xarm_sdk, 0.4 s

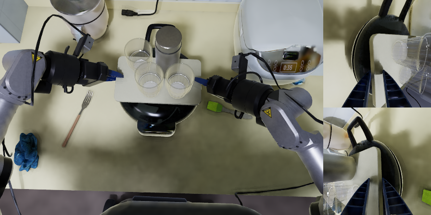R 456 -130 128, 51 59 -63, -3 -72 -69, 25. L 461 137 128, 19 -68 -70, -1 -72 70, 23. Camera 159 -8 842, 28 0 -96, 2 -100 1
right.set_servo_cartesian([456.3, -130.1, 127.8, -132.2, -20.4, -23.5])
right.set_gripper_position(206)
left.set_servo_cartesian([461.4, 136.9, 127.7, 135.3, -8.2, 7.4])
left.set_gripper_position(195)

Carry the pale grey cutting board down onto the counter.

right.set_servo_cartesian([458.7, -127.1, 135.0, -131.3, -21.1, -23.5])
right.set_gripper_position(0)
left.set_servo_cartesian([463.4, 134.0, 134.8, 134.4, -8.8, 7.3])
left.set_gripper_position(0)
